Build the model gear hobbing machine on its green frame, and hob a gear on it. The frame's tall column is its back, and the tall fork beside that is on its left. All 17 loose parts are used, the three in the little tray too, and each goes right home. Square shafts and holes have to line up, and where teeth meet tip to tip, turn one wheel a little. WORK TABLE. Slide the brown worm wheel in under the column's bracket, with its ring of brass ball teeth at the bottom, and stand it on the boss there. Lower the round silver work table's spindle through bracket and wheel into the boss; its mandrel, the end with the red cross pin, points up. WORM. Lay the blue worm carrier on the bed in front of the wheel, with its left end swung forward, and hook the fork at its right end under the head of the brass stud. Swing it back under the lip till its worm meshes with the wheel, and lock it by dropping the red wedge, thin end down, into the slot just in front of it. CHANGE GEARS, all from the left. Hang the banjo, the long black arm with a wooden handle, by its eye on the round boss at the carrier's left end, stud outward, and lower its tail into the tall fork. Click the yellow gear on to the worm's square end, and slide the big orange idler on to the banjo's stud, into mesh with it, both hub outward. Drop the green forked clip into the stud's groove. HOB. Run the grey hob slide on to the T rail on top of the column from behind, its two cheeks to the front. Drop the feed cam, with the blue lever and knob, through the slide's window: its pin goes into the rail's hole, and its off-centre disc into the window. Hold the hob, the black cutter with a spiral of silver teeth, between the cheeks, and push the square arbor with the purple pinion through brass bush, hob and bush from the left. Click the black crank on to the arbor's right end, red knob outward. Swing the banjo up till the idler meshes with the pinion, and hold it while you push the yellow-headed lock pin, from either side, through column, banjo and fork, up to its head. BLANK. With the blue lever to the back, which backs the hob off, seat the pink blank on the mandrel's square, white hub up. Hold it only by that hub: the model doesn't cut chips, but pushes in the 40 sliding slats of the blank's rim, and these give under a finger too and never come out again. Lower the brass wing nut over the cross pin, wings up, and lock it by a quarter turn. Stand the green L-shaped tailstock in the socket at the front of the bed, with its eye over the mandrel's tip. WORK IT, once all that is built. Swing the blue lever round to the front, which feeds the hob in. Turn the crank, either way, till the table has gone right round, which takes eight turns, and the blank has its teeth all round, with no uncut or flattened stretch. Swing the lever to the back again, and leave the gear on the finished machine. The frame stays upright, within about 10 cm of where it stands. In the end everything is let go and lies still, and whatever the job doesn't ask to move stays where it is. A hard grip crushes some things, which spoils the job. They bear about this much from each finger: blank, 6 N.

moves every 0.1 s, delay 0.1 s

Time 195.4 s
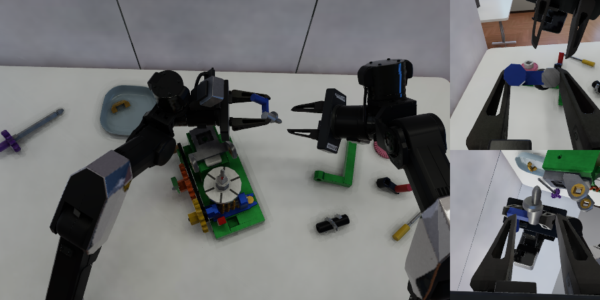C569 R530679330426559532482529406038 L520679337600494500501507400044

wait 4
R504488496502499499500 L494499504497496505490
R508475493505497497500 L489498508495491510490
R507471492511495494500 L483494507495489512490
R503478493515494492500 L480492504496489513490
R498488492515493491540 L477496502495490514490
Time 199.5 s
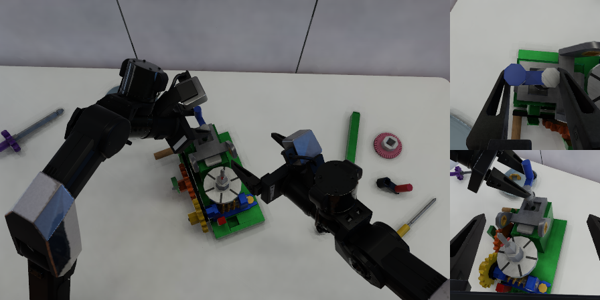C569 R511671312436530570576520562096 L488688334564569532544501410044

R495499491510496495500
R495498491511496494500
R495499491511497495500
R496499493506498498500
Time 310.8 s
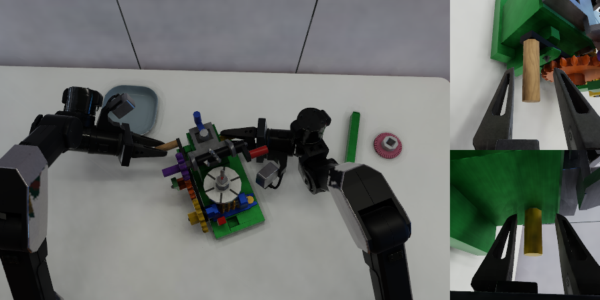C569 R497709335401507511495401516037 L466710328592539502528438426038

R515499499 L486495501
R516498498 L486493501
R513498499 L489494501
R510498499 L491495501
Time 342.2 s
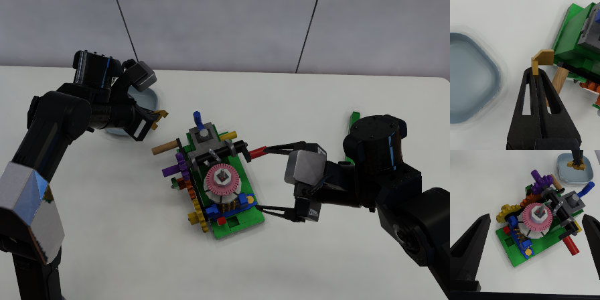C569 R513658295416548523518485597087 L464695340552578535569486429005

L526485480491497484496
L525485479491498484496
L525485480491498484496
L525485480490498484496
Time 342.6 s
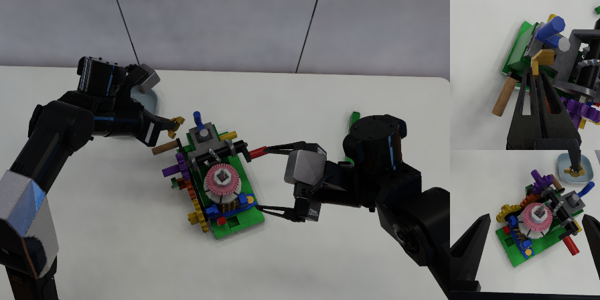C569 R513658295416549523518485597087 L474689333568568528566461436005

L525485480490498484496
L525485480490498484496
L525485480490498484496
L525485479490498485496
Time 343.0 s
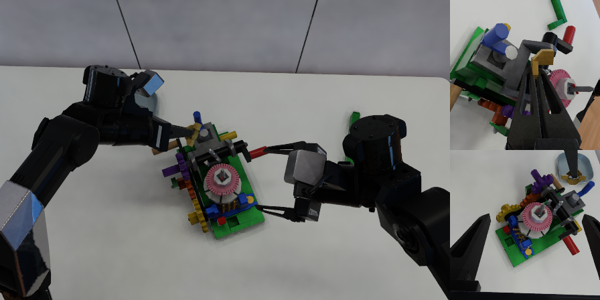C569 R513658295416549524518485597087 L484683326581555522557437447005

L525486478490498485496
L525485476490499485496
L524485475490500484496
L523485473490500484496
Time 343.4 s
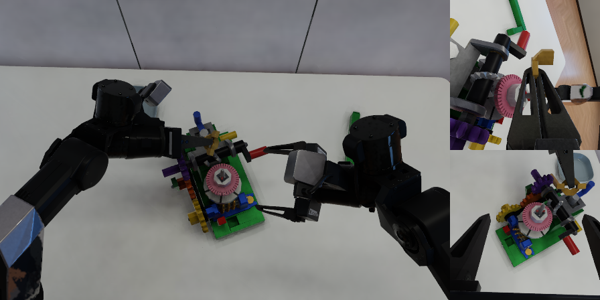C569 R513658295416549524518485597087 L493676318591538518542419460005

L520487472490501485496
L513492480494501491496
L509494483495501493496
L509493483494501492496
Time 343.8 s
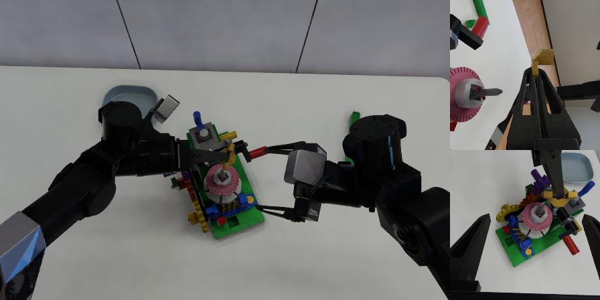C569 R513658295416549524518485597087 L500672310596524514527408471005

L508491481495502492496
L507493484496501493496
L505494487497501495496
L504496488497501496496
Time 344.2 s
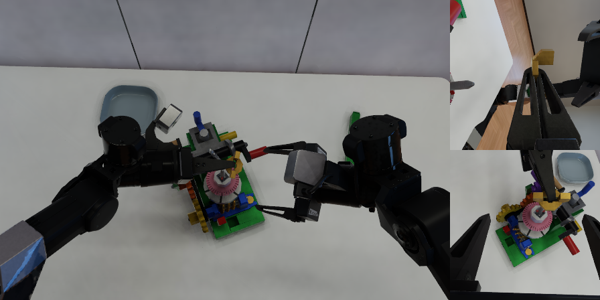C569 R513658295416549524518485597087 L502669305598515511517404477005

L503496490497501496496
L502496491498501496496
L502496492498501497496
L503496491498501497496
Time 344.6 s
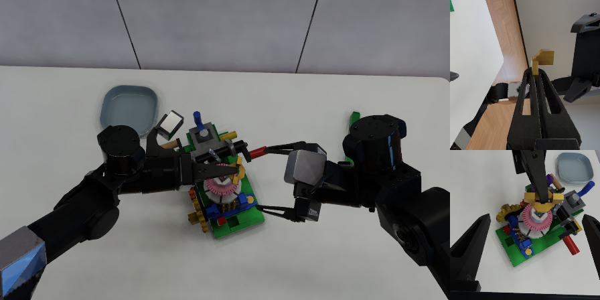C569 R513658295416549524518485597087 L503667302599511510513403481005

L502496492498501497496
L501498495
L501499497
L501499498
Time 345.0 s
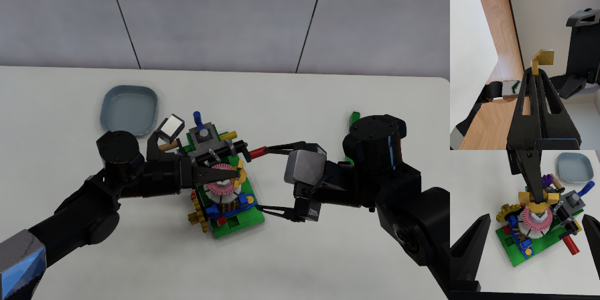C569 R513658295416549524518485597087 L504667300599508510510402483005

L501499498
hold
hold
hold
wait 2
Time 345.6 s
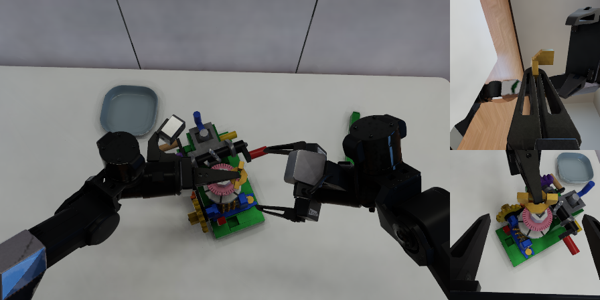C569 R513658295416549524518485597087 L504666299599508509510402483005

hold
R493506503500501499488
R486511506500502499488
R487510503499500499493
R487510500
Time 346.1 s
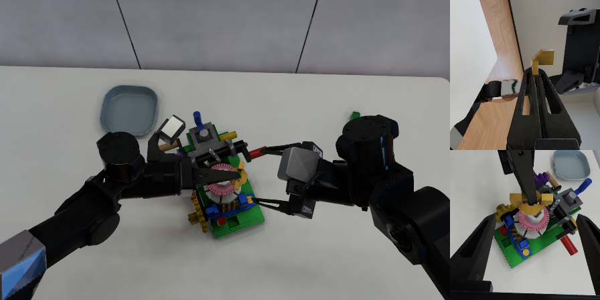C569 R511660297417550526521485597076 L504666299599508509509402483005

R487509502
R489507502
R490507501
R490506501
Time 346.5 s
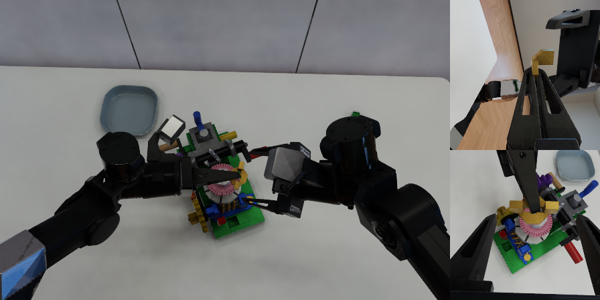C569 R507663298417550525520485597075 L504666299599508509509402483005

R490506501
R493504500
R493504500
R493504501
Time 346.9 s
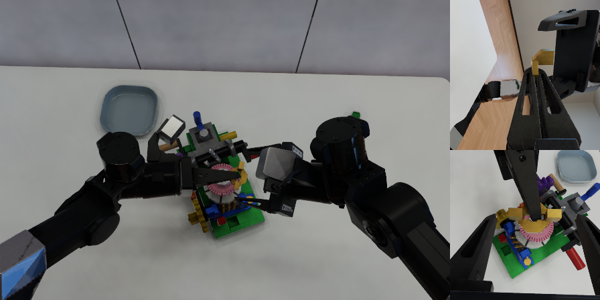C569 R505664298417550525520485597075 L504666299599508509509402483005

R492505501
R494504501
R496503500500500500460
R498501500500501500460
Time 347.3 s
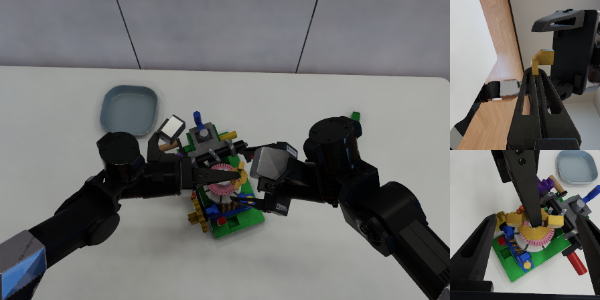C569 R503666299417551525520485597068 L504666299599508509509402483005

R498500499500500500460
R499499499500500501460
R499499499500500501460
R499499499500500500460
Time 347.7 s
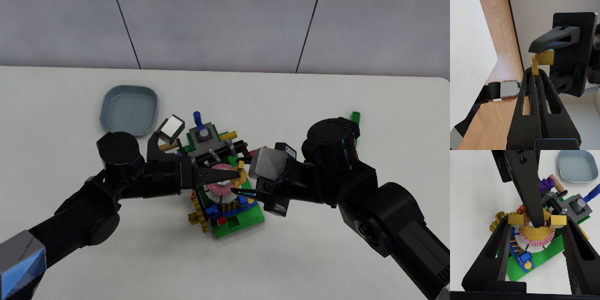C569 R503666299418551525521486597046 L504666300599508510510402483005

hold
hold
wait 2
L500501500500500500530
L500501500500500500530
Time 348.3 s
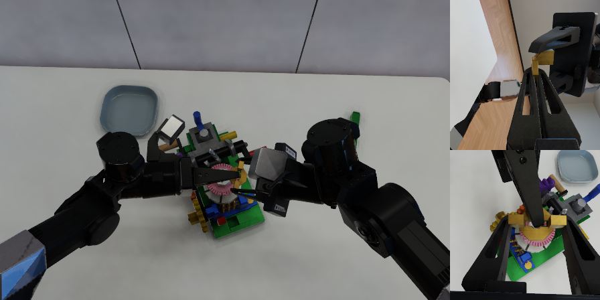C569 R503666299418551525521486597046 L504666299599508509509402483008

L500501501500499500522
L499501502500499501505
hold
hold
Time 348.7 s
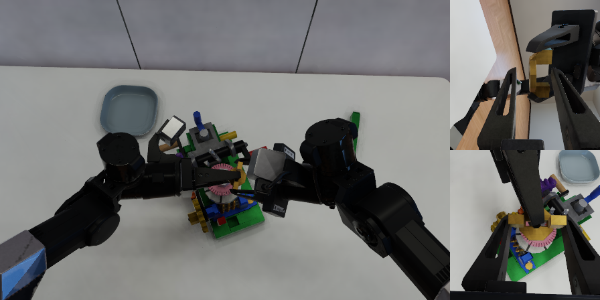C569 R502667298418551525521486597046 L504667299599508508509402483034

hold
L492500500
L486499499
L483497499
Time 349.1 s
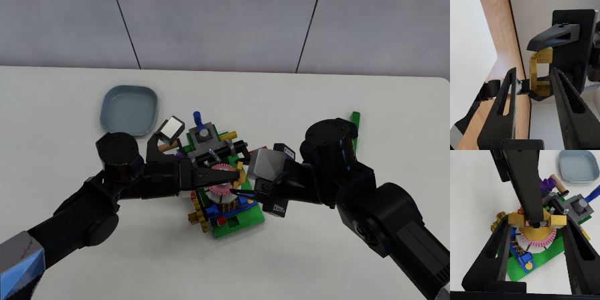C569 R502666298418551525521486597046 L503666299599508509510402483034

L489500500
L492501500
L492501499
L491500499
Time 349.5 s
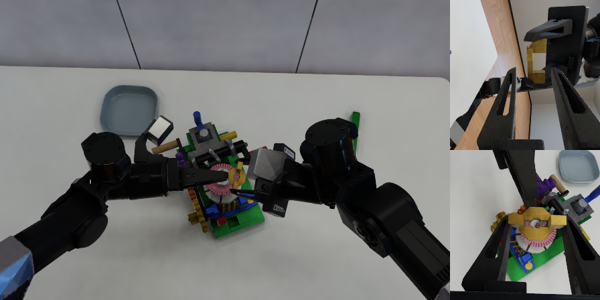C569 R502666298418551525521486597046 L499666298599508509509402483034

L491500499
L491501500
L491501500
L494500500
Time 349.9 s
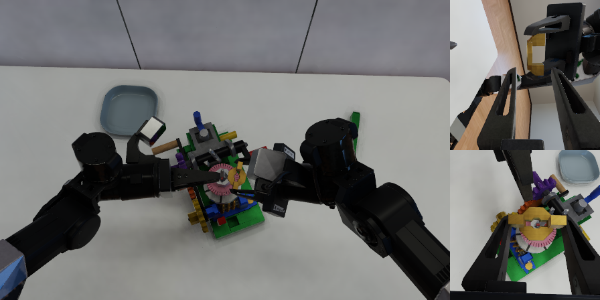C569 R502666298418551525521486597046 L495665298599508509509402483034

L497500500
hold
hold
hold
hold
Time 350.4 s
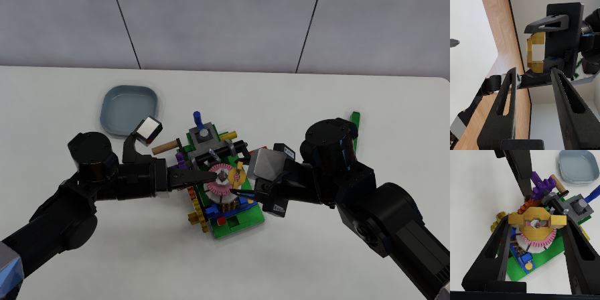C569 R502666298418551525521486597046 L494665298599508509510402483034

hold
R495501506498498499490 L491491502503499501500
R490503512495496497490 L482482505507499502500
R487510517493495495490 L474473509513498502500
R486519520491495495490 L471470510517497503500
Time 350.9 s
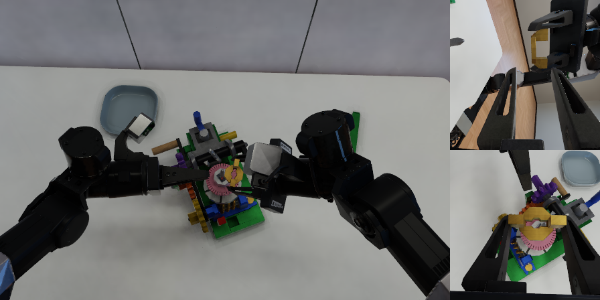C569 R501665299418553521517488598046 L490663299599511510513403477034

R490520516493498496490 L481480507511497502500
R491527515493498496490 L482481505511498502540
R492530512492496496490 L478481504515498504540
R494529510494497497490 L473478505517497505540
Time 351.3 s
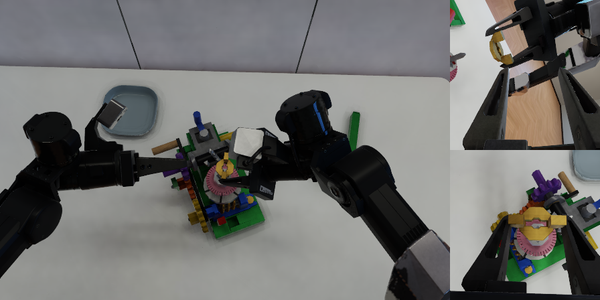C569 R497671304420558512511495599046 L481655301598513514517410459057

R497530508495499497490 L472476502518497505530
R500519503497500498490 L473477499518497505518
R501507501 L474478498517498506507
L475479495517498506500
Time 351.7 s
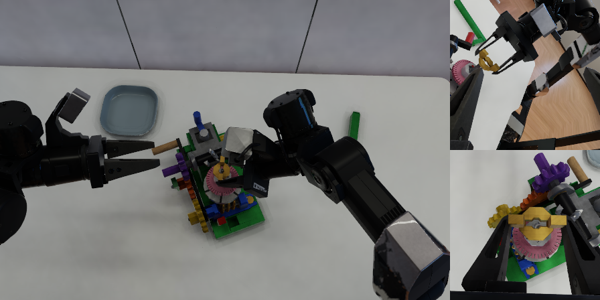C569 R496680306422562507509501600046 L471648302597516520525425438096

L475479494517498506500
R501498500 L476481491517498506500
L477481490517498506500
L479482487517499506500
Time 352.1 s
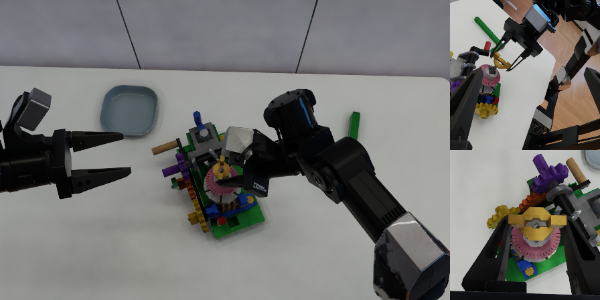C569 R496679306421561507510500600046 L462641299595519526532445423097

L480483486517499506500
L481484485517498507500
L483485484517498507500
L490489489510499504500
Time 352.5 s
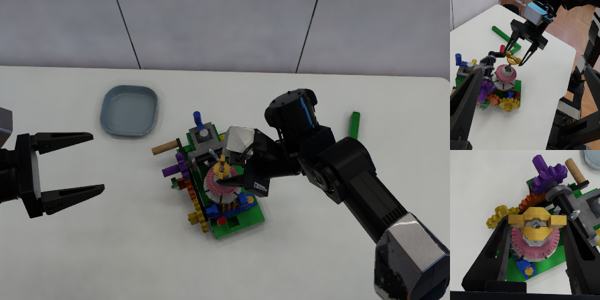C569 R496679306421561508510500600046 L454635293593521531537469412097

L492491490508499503500
L492493489510500504500
L491493489510499504500
L494494493506499503500
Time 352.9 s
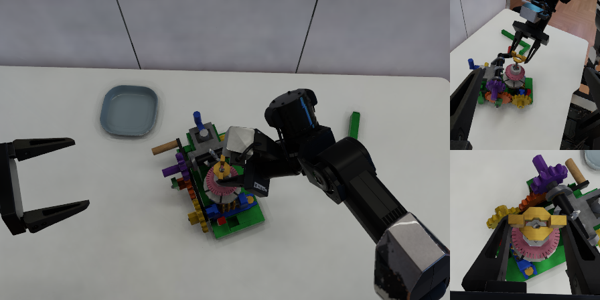C569 R496679306421561507510500600046 L450632289591522534538484409097

L496495494505499502500
L497496494505500502500
L496497494505500503500
L496496494505500502500
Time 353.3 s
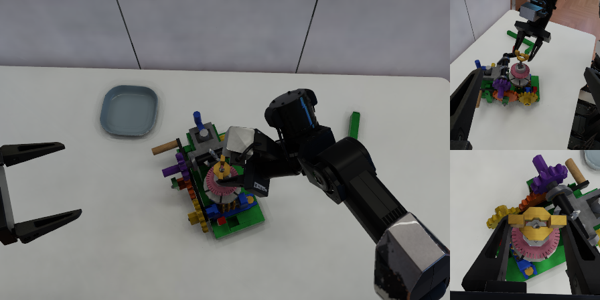C569 R496679306421561507510500600046 L449631286590522536539493408097

L497496494505499502500
L497497495504499502500
L498497496503500502500
L499498499
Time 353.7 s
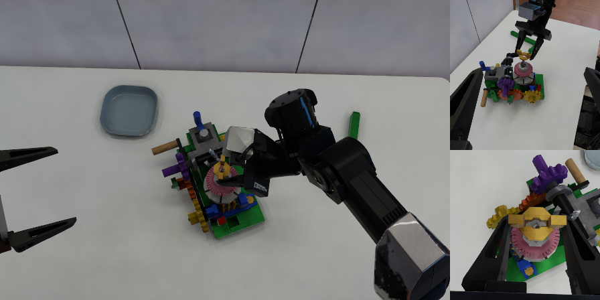C569 R496679306421561507510500600046 L448629283590523538539500408097

hold
hold
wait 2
R501504501
R501508501501499500490
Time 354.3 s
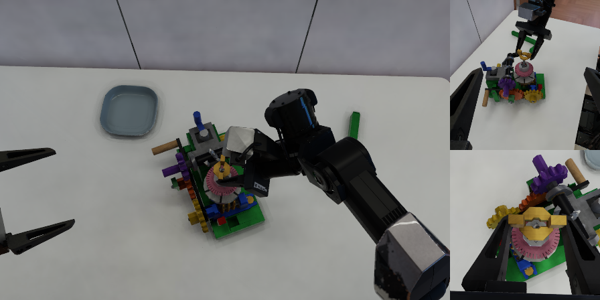C569 R496679306421561508510500600046 L447629283590523538539500408097

R502510501
R501510500
R501510500
R501510500
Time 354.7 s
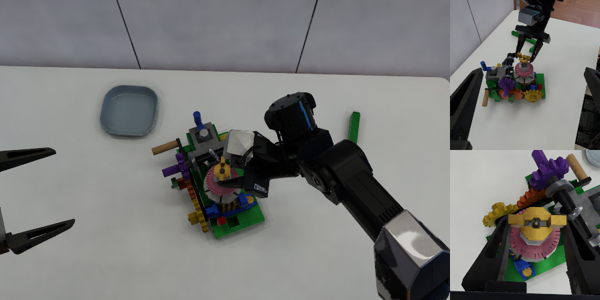C569 R496683306421561507509499600046 L447629283590523538539500408097

R501510500
R501509500
R501506499
R500505499
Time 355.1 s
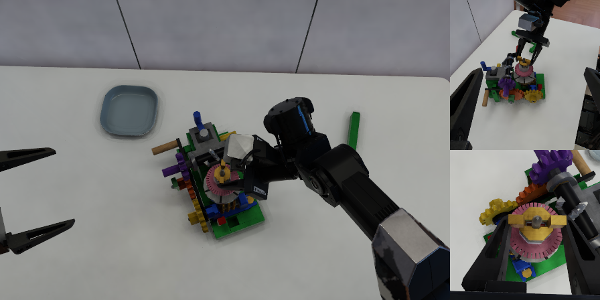C569 R496687306421561507509500600046 L447629283590523538539500408097

R500505500
R500505500
R500506500
R500506500
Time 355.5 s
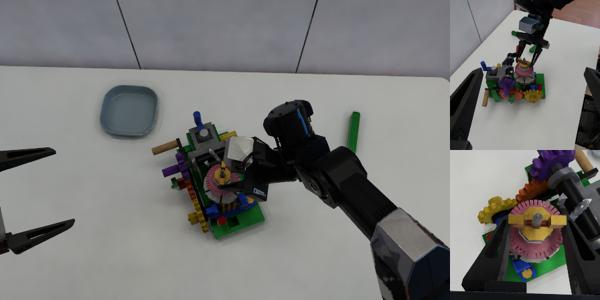C569 R496689306421561507509499600046 L447629283590523538539500408097

R500504499
hold
hold
hold
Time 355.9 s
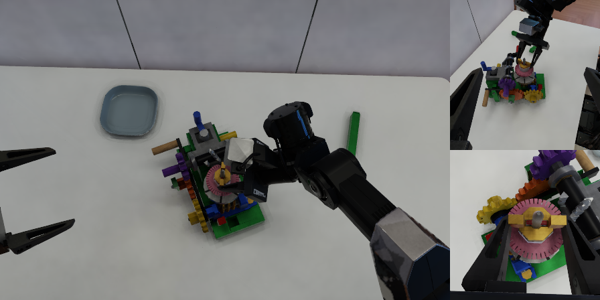C569 R496689306421561508509499600046 L447629283590523538539500408097

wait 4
R500501500499508500490
R500501501499516500490
R502501499501518499490
R501499497502518500490
R501499498501518500490
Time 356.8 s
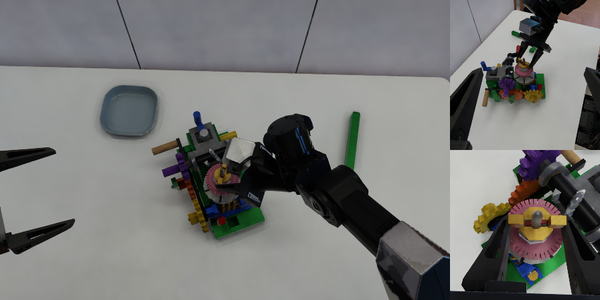C569 R496689307423560523529501596046 L447629283590523538539500408097

R501499498501518499490
R501500498501518499490
R500500498501518500490
R500499498501518500490
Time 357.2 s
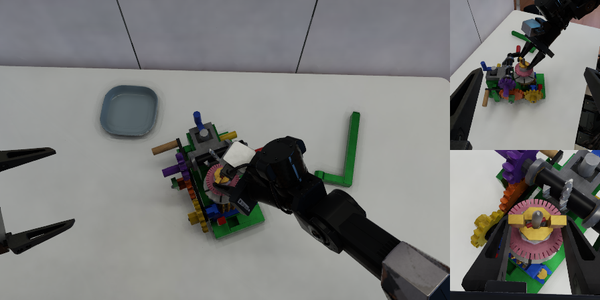C569 R497689307432560542553500585046 L447629283590523538539500408097

R500500498501518499490
R500499499501518499490
R500500499500518499490
R499500499500518500490
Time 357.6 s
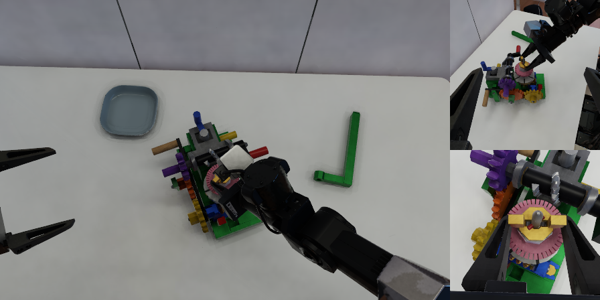C569 R497689307446560559574500568046 L447629283590523538539500408097

R500502499500519499490
R500502499500518498490
R500502499500518498490
R500503499500518498490
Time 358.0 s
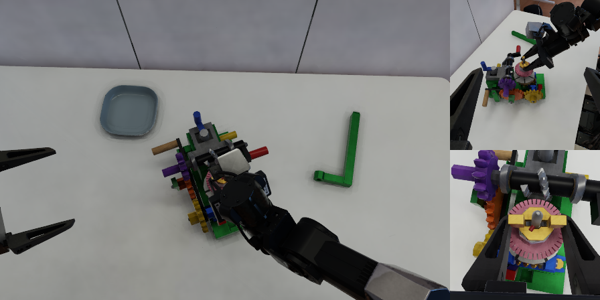C569 R497689307463560571589501546046 L447629283590523538539500408097

R500503499500518498490
R500503499500518498490
R500503500500519497490
R500504500499519497490
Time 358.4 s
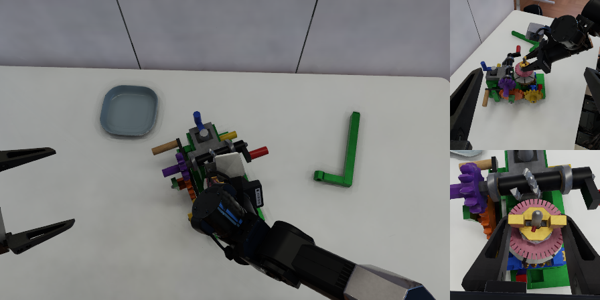C569 R497689307482560578598502521046 L447629283590523538539500408097

R500504500500518497490
R501504500500518496490
R501504500500518496490
R500504500500511496490
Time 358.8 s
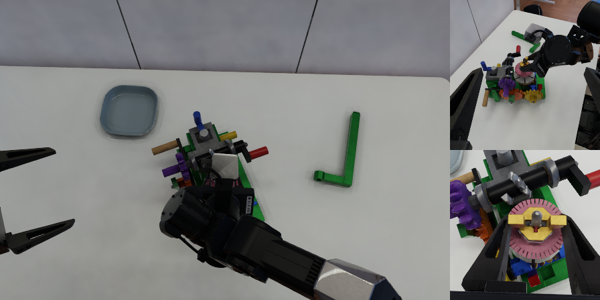C569 R498689307503561579600504494046 L447629283590523538539500408097

R500505501500503495490
R500502500
hold
hold
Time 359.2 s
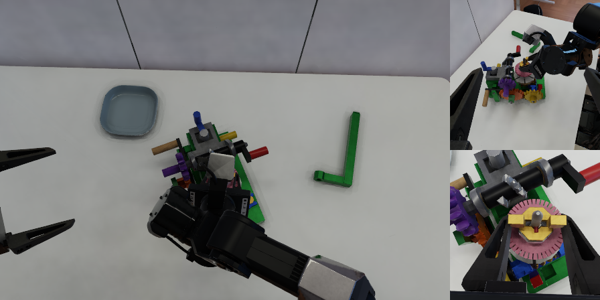C569 R498689307509560579599501488046 L447629283590523538539500408097

hold
hold
R501501500500500499524
R501500500500500500524
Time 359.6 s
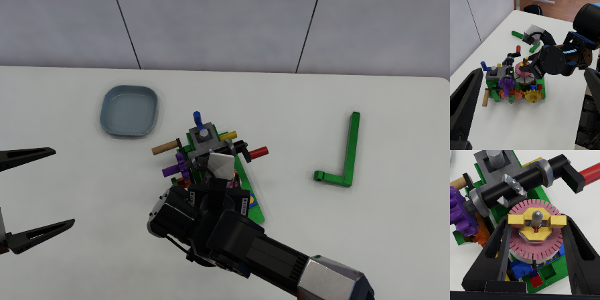C569 R498689307509560579599500488047 L447629283590523538539500408097

R500500500500500500520
hold
hold
hold
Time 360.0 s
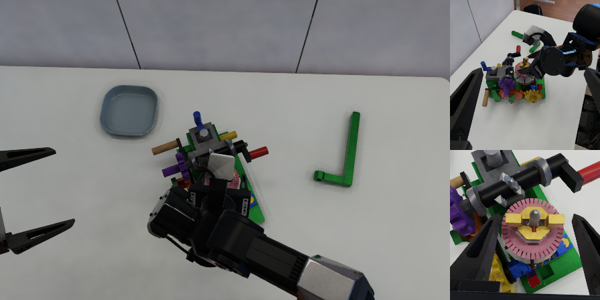C569 R498690307510560579599499488068 L447629283590523538539500408097

hold
R499496496
R499493491
R497489487
R495488483
R494493488
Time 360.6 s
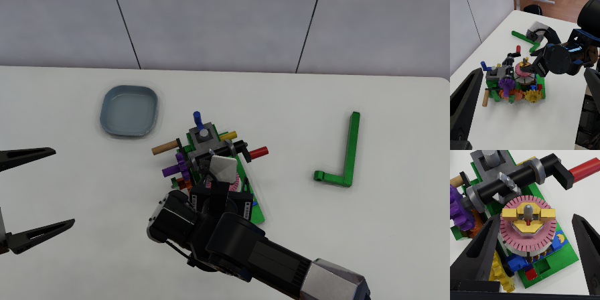C569 R499686304511561579599499487068 L447629283590523538539500408097

R494500494
R497503498
R499502499
hold
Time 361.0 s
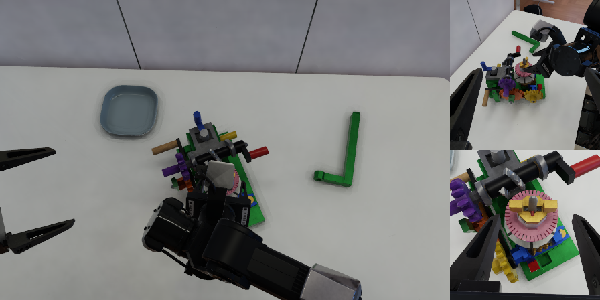C569 R498685302510560579599500487068 L447629283590523538539500408097

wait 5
R506494503498495495500
R512487506496489489500
R518482509496487488500
R522479511496488490500
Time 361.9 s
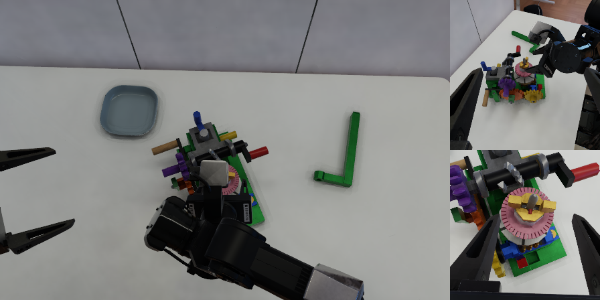C569 R499684302508562578599486500068 L447629283590523538539500408097

R523479510497488490500
R523481511497488490500
R523483510497488490500
R523484510498488489500
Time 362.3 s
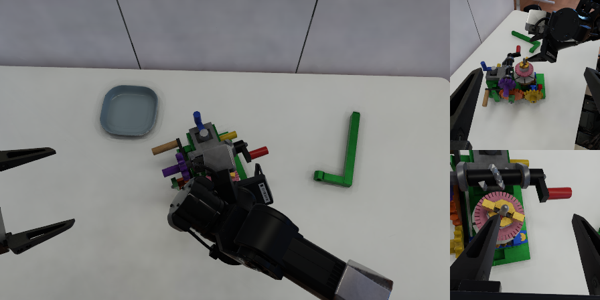C569 R506678305504566575593469522068 L447629283590523538539500408097

R523485509498487489500
R523486508497487489500
R523487508498488489494
R523489509498488489494
